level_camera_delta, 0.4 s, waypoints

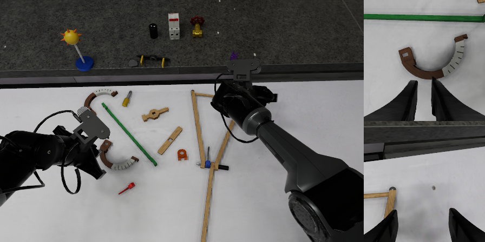R 202 584 405, 47 70 54, 88 -36 -30, 47. L -221 583 232, 12 92 38, 71 19 -67, 14. Camera 710, 0 88 48, 100 0 0

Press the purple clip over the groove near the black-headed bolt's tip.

R478467568546508499501 L495503507501500502499
